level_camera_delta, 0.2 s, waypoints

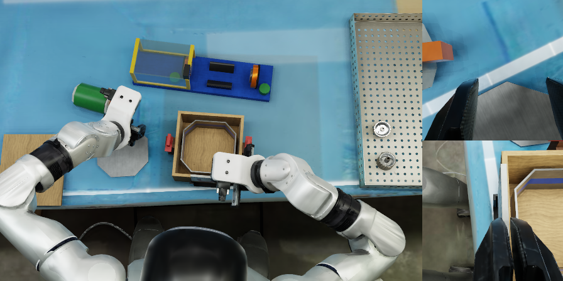R 8 847 132, -70 72 6, 9 0 100, 4. L -169 921 264, 18 89 42, 91 1 -41, 48. Camera 955, 0 97 24, 100 0 0

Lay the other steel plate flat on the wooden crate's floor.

R499506499500500499496 L499507504497498501499
